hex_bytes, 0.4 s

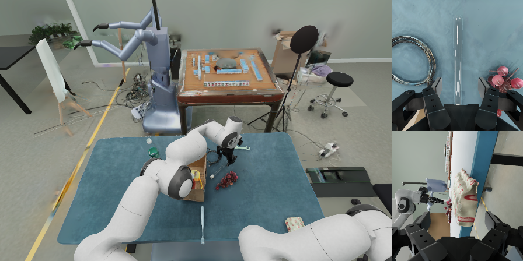R 502 1056 208, -34 12 93, 10 99 -9, 85. L 146 1019 708, -12 99 -11, 72 1 -70, 56. Camera 1086, -2 72 69, 100 3 0

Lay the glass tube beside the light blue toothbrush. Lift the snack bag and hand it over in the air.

7FB86381D88187E88301180180481A8167F97FC584
